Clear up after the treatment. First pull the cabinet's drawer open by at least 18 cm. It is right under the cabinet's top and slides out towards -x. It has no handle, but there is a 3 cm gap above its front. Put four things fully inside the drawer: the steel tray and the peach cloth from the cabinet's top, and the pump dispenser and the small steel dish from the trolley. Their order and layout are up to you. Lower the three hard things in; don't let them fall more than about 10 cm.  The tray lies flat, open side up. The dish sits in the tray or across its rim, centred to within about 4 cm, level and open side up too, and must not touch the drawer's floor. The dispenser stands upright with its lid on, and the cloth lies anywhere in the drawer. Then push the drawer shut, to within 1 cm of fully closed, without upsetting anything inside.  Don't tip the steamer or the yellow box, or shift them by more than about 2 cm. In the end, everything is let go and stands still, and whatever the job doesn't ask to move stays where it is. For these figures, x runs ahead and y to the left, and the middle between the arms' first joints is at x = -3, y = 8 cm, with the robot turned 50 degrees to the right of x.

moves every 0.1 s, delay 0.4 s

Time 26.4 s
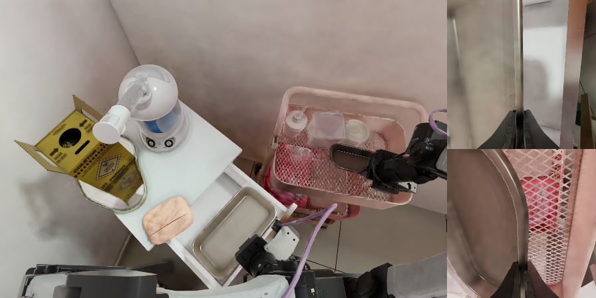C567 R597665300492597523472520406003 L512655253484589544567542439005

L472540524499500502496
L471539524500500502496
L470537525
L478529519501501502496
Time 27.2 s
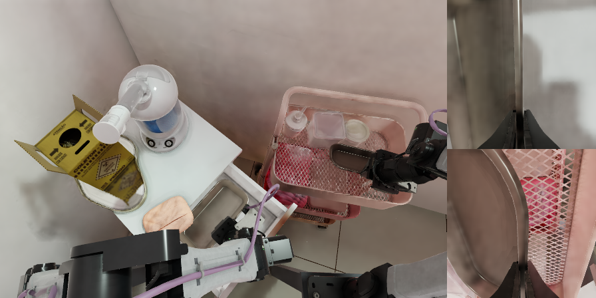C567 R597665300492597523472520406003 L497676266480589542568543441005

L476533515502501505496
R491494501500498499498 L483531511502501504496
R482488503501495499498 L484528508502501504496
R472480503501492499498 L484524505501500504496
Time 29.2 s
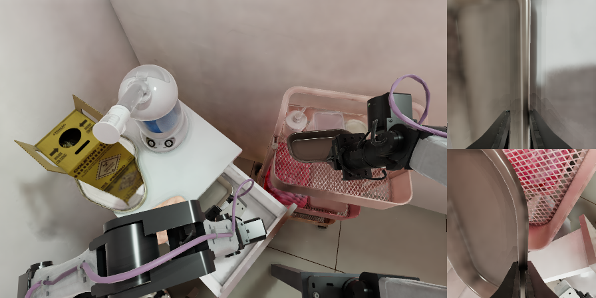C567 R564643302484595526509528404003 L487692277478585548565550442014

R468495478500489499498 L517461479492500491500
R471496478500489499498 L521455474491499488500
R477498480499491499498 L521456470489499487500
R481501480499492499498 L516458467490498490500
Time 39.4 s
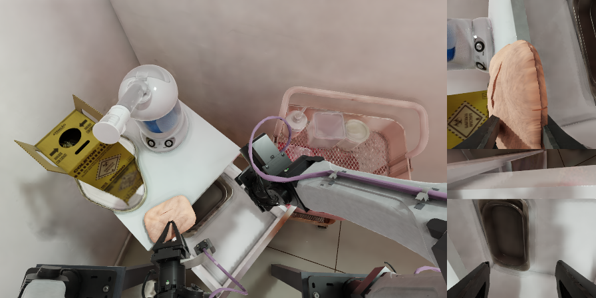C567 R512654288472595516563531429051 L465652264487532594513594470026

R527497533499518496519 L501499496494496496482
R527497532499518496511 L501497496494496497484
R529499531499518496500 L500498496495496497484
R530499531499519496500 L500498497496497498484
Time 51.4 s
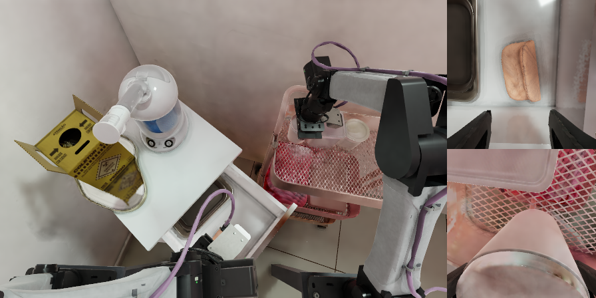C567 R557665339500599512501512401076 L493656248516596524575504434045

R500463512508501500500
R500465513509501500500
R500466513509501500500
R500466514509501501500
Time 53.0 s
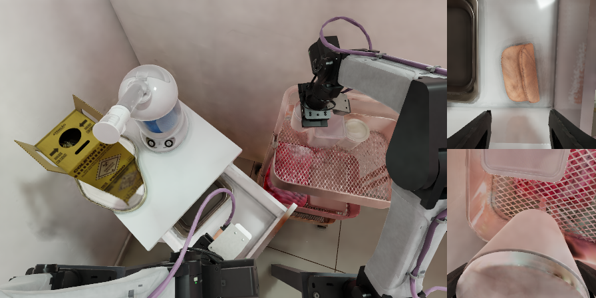C567 R557652342501598518502518402076 L494654248517595525575504434045

R500504498
R501504498
R495501490499497500500 L500499491498500501495
R490499482499495500500 L499498483496500502495
R484494470499492500500 L498496471494500504488
R476484466501488500500 L495496462491499507488
R474475471504487500500 L492498461490499508493
R473474475506487501500 L489500460489498509488
R474478473506487501500 L484503460489497511488
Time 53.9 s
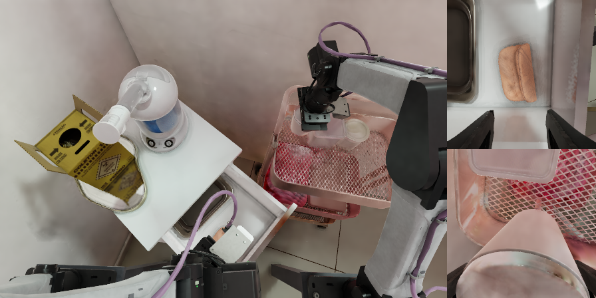C567 R557654338502599514502514401076 L495653246518595524574503433038

R474483468504487501500 L484502457489497512493
R480488476503489501500 L485503468491497510500
R479488477503489501500 L485502469491496510494
R477489475503489501500 L484502467490496511494
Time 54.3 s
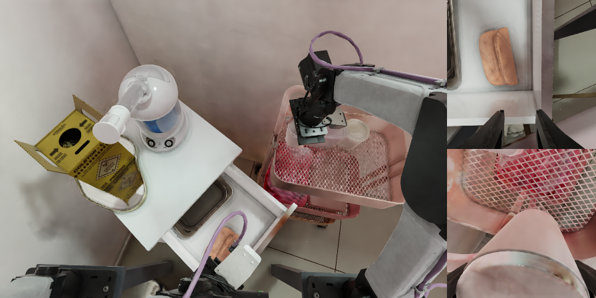C567 R551650328501599513511513401076 L497650236517597519573501431024

R474489468502488501500 L486501462490497512492
R470490465502487501500 L486501463490498511493
R470491465502487501500 L485501469491497511495
R476494470502489501500 L483502478493497510500
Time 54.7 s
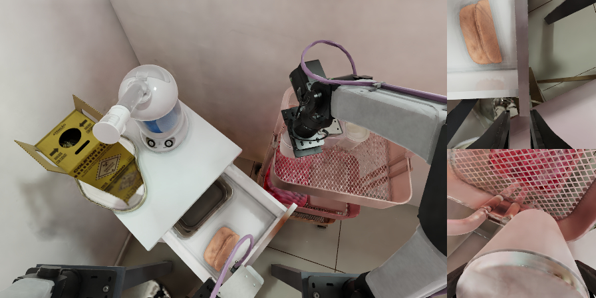C567 R544647318499599514522514403076 L497649225511599511573499431013

R475496471502490501500 L485504486495497509500
R474497471502491501500 L486504492497497508500
R479497477502493501500 L488505495498498507500
R477498476503493501500 L488505496498498506500
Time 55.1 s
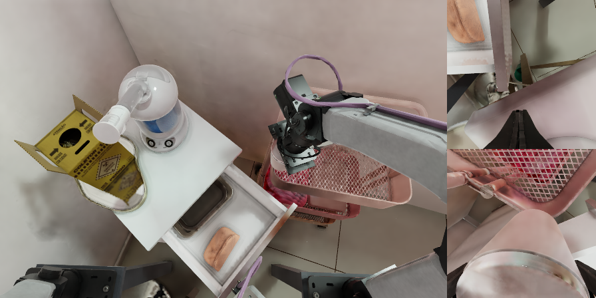C567 R535645307497599514535514407076 L497648215507600503573497432000

R477499474503493501500 L489505496498498506500
R473501469502492501500 L489504496498499506500
R471502468502491501500 L490504497498499505500
R472502471503492501500 L493502498499500503500
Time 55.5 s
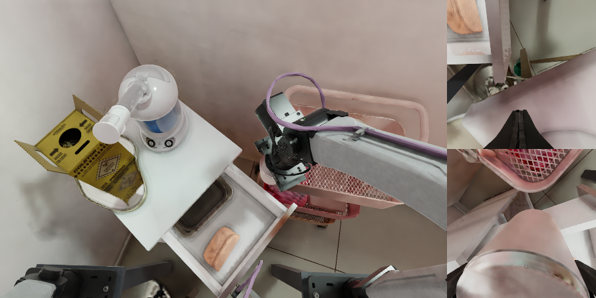C567 R528644297496599513544514411076 L496648213504600501574498433000

R473503472503493501500 L497501499
R473506472503493501500 L498501500
R473510472503494501500
R479522479503495501500
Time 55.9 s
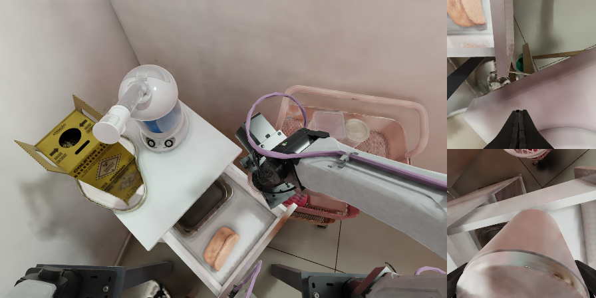C567 R519645287494599512553514416076 L494649212500600500575500433000

R484533485503497500500
R490541491
R493546495
R493546498
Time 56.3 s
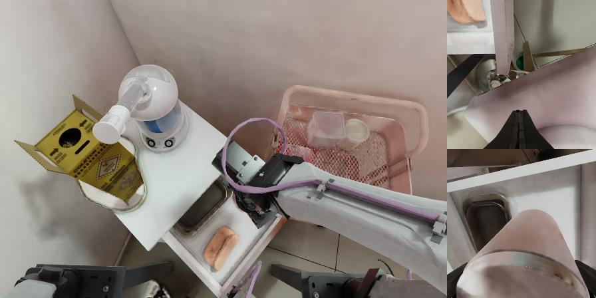C567 R510647277492599512561515422076 L494649212500600499575500433000

R493545502504500502500
R494543503504500502500
R494541503504499502500
R494538503504499502500
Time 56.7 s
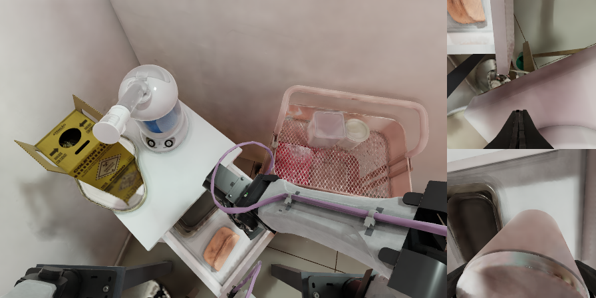C567 R507659273493599511563513423076 L494649212500600499575500433000

R495536502503499502500
R497528501503499501500
R498522501
R498517501
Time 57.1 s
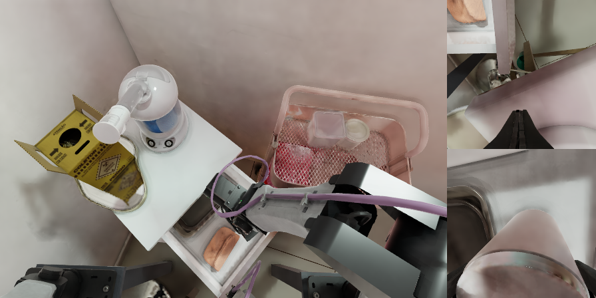C567 R506673273493599512562514423076 L493649212499600500575500433000

R499515501
R500511500
R500507500
R499504501502500500514
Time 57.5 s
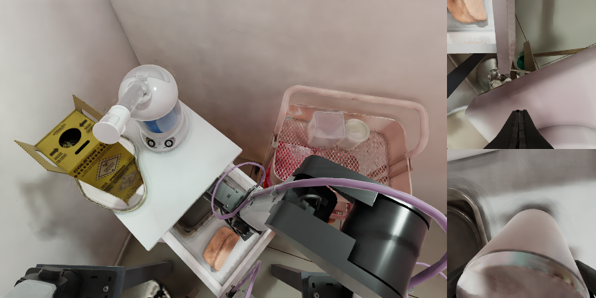C567 R505681273492599513562515423076 L493649212499600500575500433000

R499504501501500499514
R500503500501500499510
R502503499
R504503497
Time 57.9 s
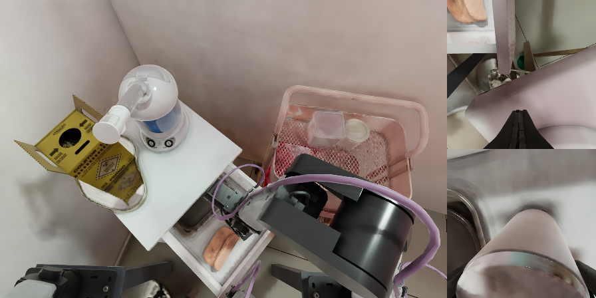C567 R504683274491599513562516423078 L493649212499600500575500433000

R504503497
R503496496
R501489495
R500480495
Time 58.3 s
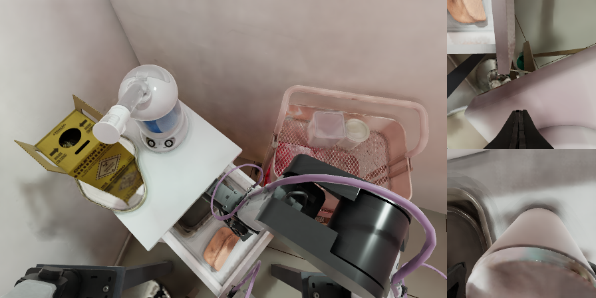C567 R503683275490598515562518424089 L493649212500600499575500433000

R499471496
R499462499
R501458499
R504455498
R505452498
R507453497
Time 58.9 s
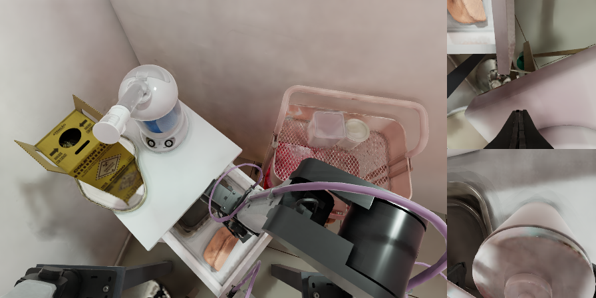C567 R503680274491598515562517424089 L493649212500600500575500433000

R516456500498500496500
R526460504497500496500
R530466506497499495500
R535473510497499496500
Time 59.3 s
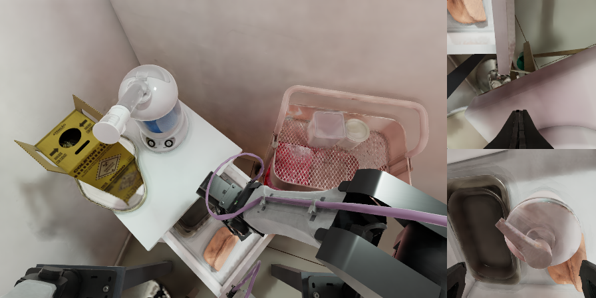C567 R501665275488598517562520424089 L493649212500600500575500433000

R536478511497497497500
R537482513497497498500
R537483513497496499500
R536485511497495499500
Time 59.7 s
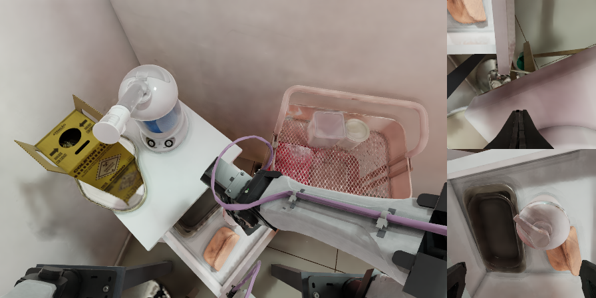C567 R505653278489598517560520423089 L493649212500600500575500433000

R534486510497494499500
R533486510497494500500 L507502506
R532485510497494500500 L514504512
R527484510498495501500 L524507520
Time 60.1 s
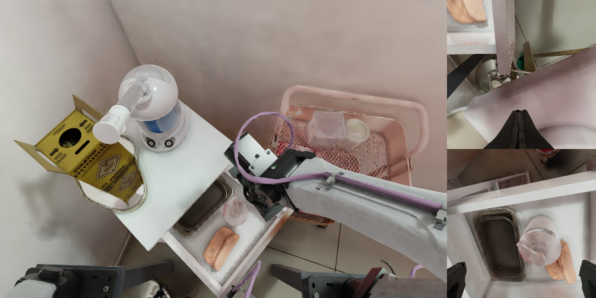C567 R516648285491598518559519422089 L493649212500600500575500433000

R523483510498494502500 L533510527
R518484509499495502500 L533510527
R517485508499495502500 L532513526
R517485507499495503500 L531517525
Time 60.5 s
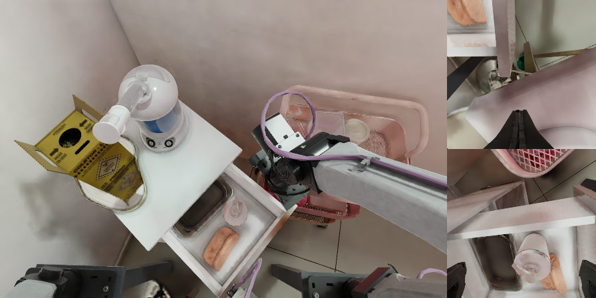C567 R528645291494598516559517421089 L495650214499600500575500434000

R518485508499496503500 L531520526
R518484509499496503500 L526524523
R515485508499496503500 L520525518
R513487506499495502500 L516524513
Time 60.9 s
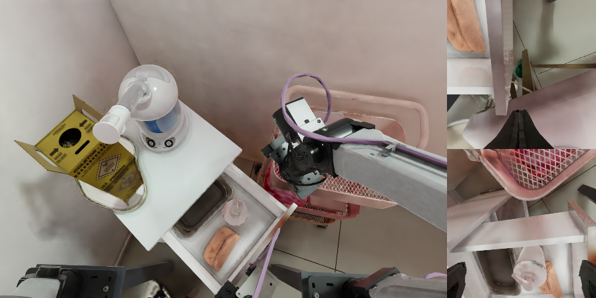C567 R535643295494599516560516422089 L504653222500600500576500435000

R510489503499496502500 L515521510
R508491501499496502500 L515517509
R504493499498497503500 L513511506
R504493500499497503500 L511510505
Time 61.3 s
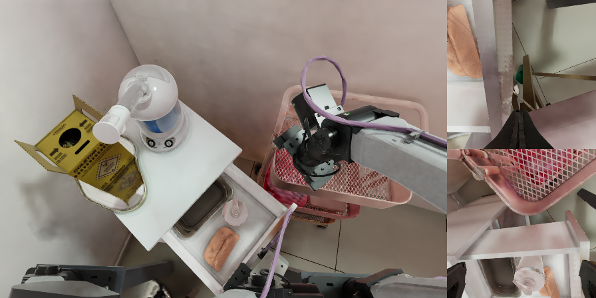C567 R541640300493598516560517422089 L511661229498600500575501434000

R504493501499497503500 L510510504
R505493502499498502500 L509511505
R506493503499498502500 L508512505
R505494503499498502500 L508512506
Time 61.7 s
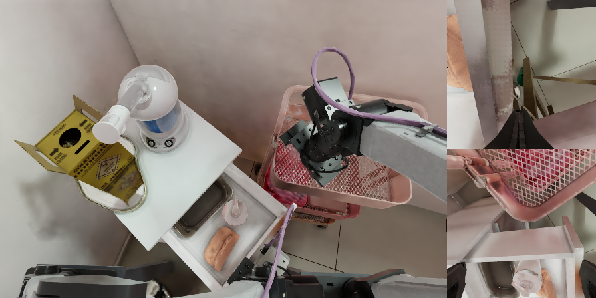C567 R544638301493599516561516423089 L513665231498600500575501434000

R506495502498498502500 L509512506
R503497499498498503500 L508509505
R501498498498498503500 L507506504
R499499496498498503500 L507504503
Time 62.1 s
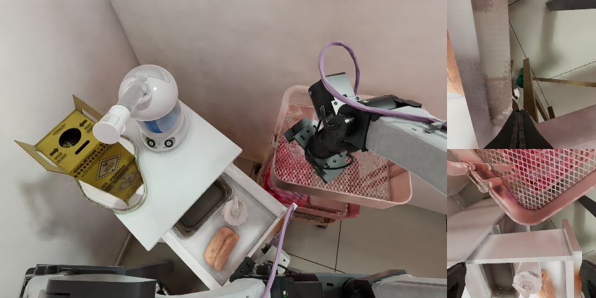C567 R546637303493598517562517423089 L514668232499600500574501433000

R498499496498498502500 L506503502
R499499496498498502500 L506503502
R499499496498498502500 L504503502
R499499497498499502500 L502503501
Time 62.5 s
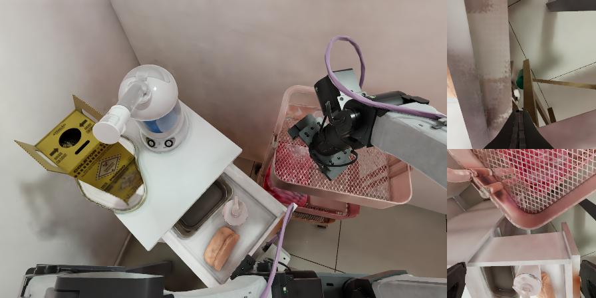C567 R548636304493598517562517423089 L514670232499600500574501433000

R499499499
R499498500
hold
hold
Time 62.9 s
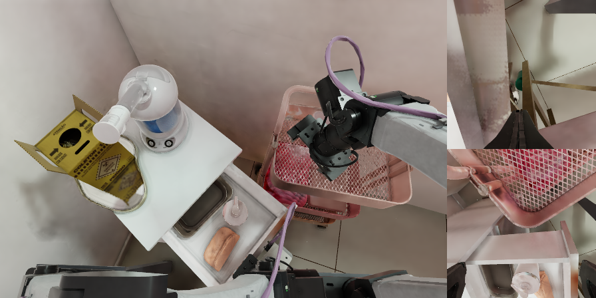C567 R548636303492599515562517424089 L516670233500600500574500433000

hold
hold
L494500505501500502500
L489500509503500504500
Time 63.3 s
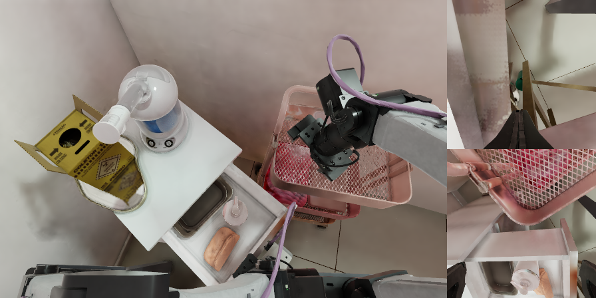C567 R548635303491599515563517424089 L516671233499600500574500433000

L484500514505499506500
L479500517506499508500
L472500521509500511500
L466500524510500514500
L459500528513500517500
L451500534516499521500
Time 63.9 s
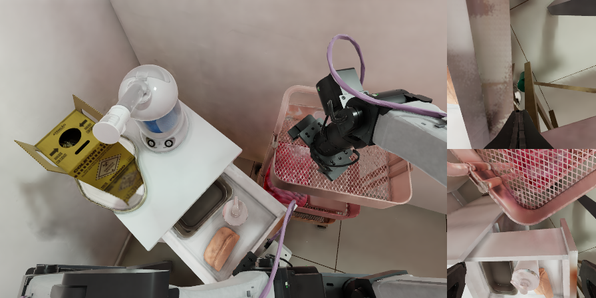C567 R548635303491599515563517424089 L515671235498600502574502433000

L445501540519499524500
L440501543520499526500
L438501544521499528500
L437500543520499528500
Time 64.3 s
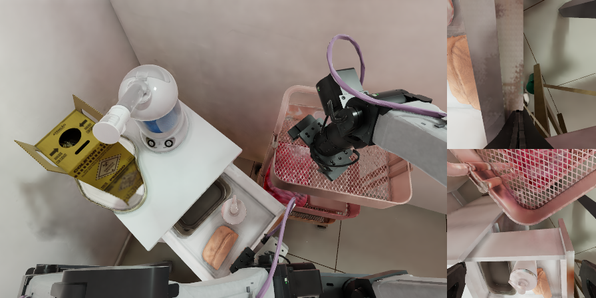C567 R548635303491599515563517424089 L512670239494600508574510433000

L437498542520499529500
L437495541520499529500
L437494540520500528500
L438492540519500526500
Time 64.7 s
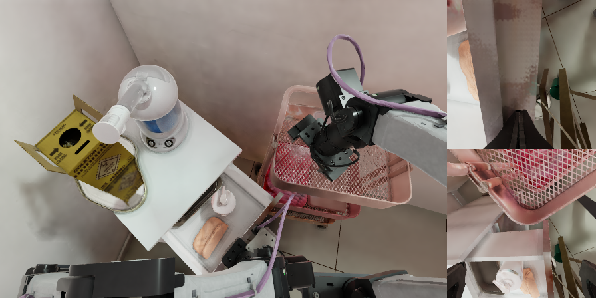C567 R548635303491599515563517424089 L504671248481596521572529437000

L438491539518500525500
L440490538517499524500
L449490530514499521500
L454490525512500519500
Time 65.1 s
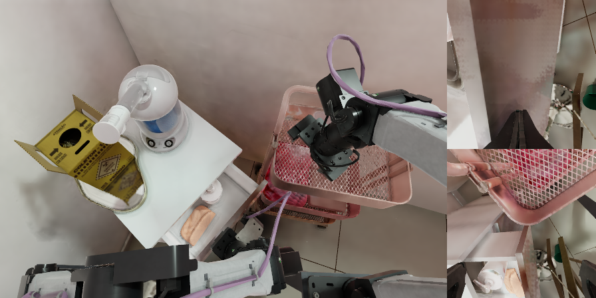C567 R548635303491599515563517424089 L494673257465587534566549442000

L459490521510500517500
L462490518509501516500
L464490516508500515500
L466490515507500514500
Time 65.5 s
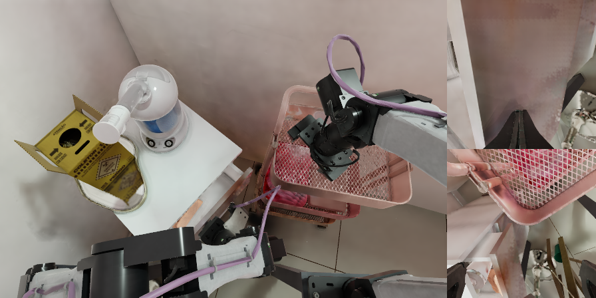C567 R548635303491599515563517424089 L483673266454577544559563450000

L468490513506500513500
L470490512505500512500
L471490511505500512500
L472491511505500511500
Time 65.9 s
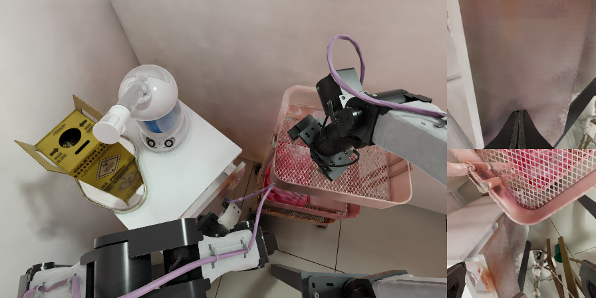C567 R548635303491599514563517424089 L479673270450572548555570454000

L473491509505501511500
L476491507504501510500
L478491505503501510500
L481492504503500509500
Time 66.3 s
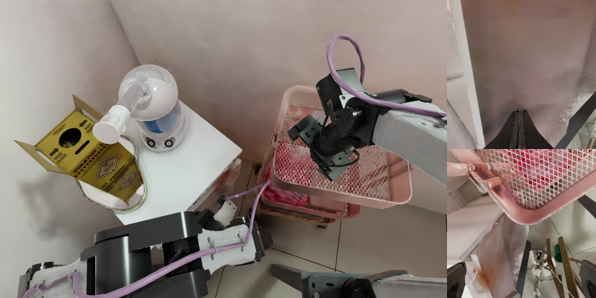C567 R548635303491599514563517424089 L476673273447569549553572456000

L481492504502501509500
L481492504502501509500
L482492503502500508500
L486493502501500507500
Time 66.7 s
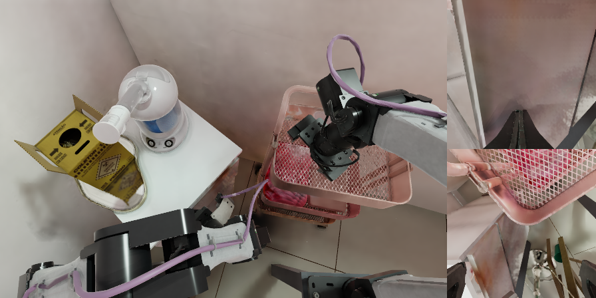C567 R548635303491599514563517424089 L474673274446567550552574457000

L487493502501500507500
L487493502501500507500
L487493502501500506500
L487493502501500506500
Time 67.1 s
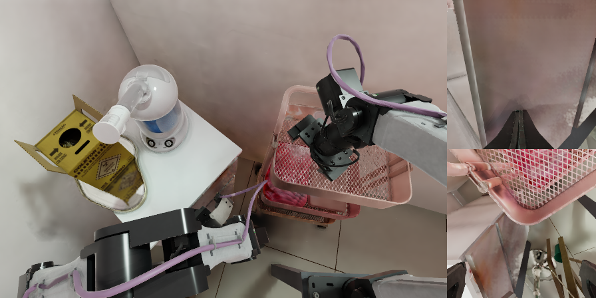C567 R548635303491599514563517424089 L473672274445566552550575457000

L487493502501500506500
L489493502501500506500
L489493502501500506500
L488493502501500506500
L487493502501500507500
L487493502501500506500
L494490496501500506500
L499488491501500506500
L508479478499500504511
L518473467496500501511
L521466459492500494540
L522461454488498486534
L521457453485497480540
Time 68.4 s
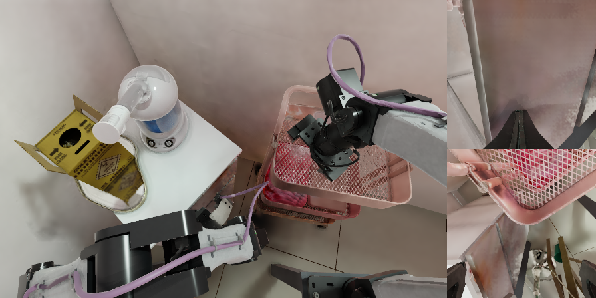C567 R548635303491599514563517424089 L472671274444565552550576458000

L520456454484496477531
L518466458484496479535
L516477461485497482520
L515489470487498486509
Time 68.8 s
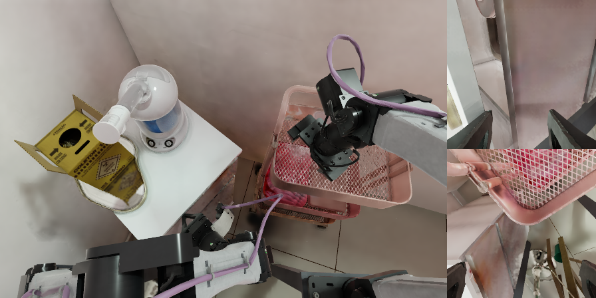C567 R548635303491599514563517424089 L473661266442563552544577455049

L515497476490498488500
L516500481491498489500
L518500483492499489500
L519500484493499489500
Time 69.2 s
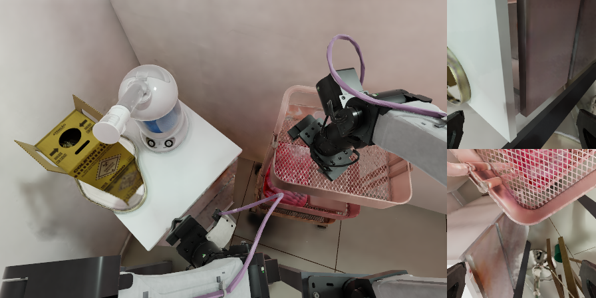C567 R548635303491599514563517424089 L474649258450574545554567450089

L519499485494500489500
L518499487494500489500
L516500490496500491500
L512502494497500494500
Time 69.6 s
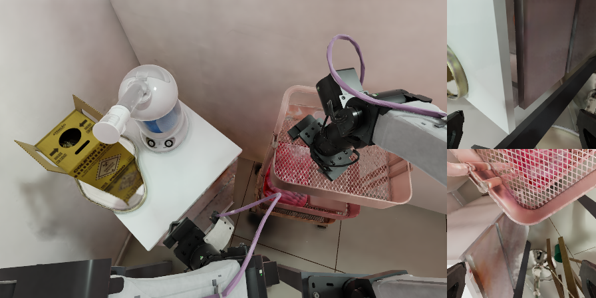C567 R548635303491599514563517424089 L473649256449575542555566448089

L508503498499500497500
L505502500
L502501501
hold
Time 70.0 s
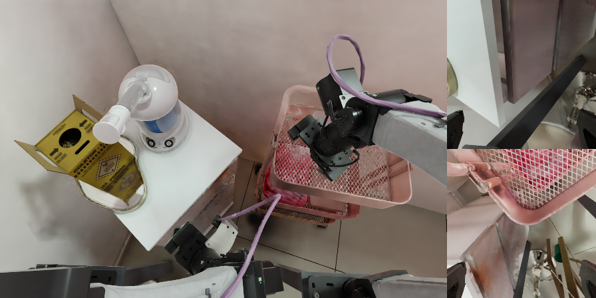C567 R548635303491599514563517424089 L476648253455581538560559446089

L498501501
L498501501
L498501501
L498501501
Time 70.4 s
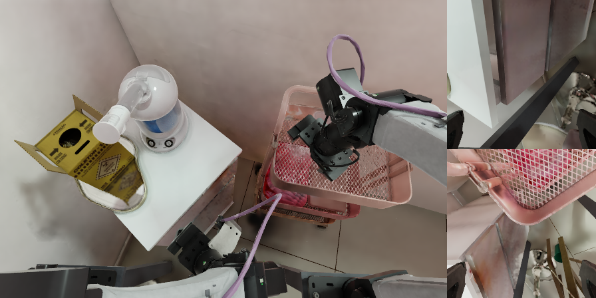C567 R548635303491599514563517424089 L478648253457582537562557445089

L499501501
L498501501
L498501501
hold
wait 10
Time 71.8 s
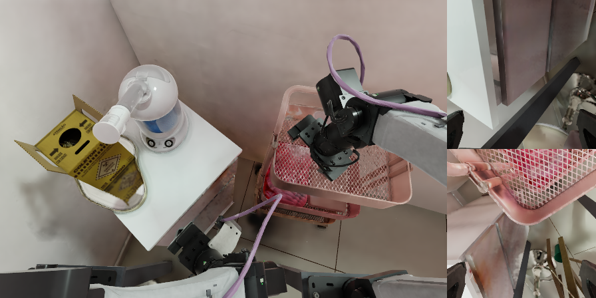C567 R548635303491599514563517424089 L478648253457582538561557446089

done
